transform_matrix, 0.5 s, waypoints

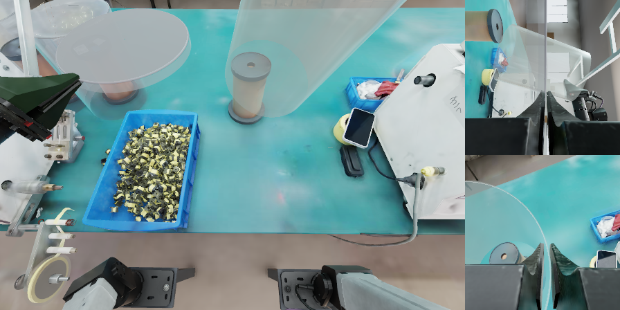R 393 -257 485, 97 -21 -13, -24 -94 -23, 7. L 274 218 378, 90 -44 0, 0 0 100, 2. Camera 55 -17 558, 49 1 -87, 1 -100 -1
right matrix: 0.076 -0.241 0.968 0.393 -0.255 -0.943 -0.215 -0.257 0.964 -0.230 -0.133 0.485; gripper: 0.007
left matrix: 0.437 0.000 0.899 0.274 0.899 -0.003 -0.437 0.218 0.003 1.000 -0.001 0.378; gripper: 0.002

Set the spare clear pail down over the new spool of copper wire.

right matrix: 0.162 -0.308 0.938 0.507 -0.270 -0.928 -0.258 -0.221 0.949 -0.212 -0.233 0.431; gripper: 0.000
left matrix: 0.437 0.000 0.899 0.274 0.899 -0.002 -0.437 0.218 0.001 1.000 -0.001 0.379; gripper: 0.000
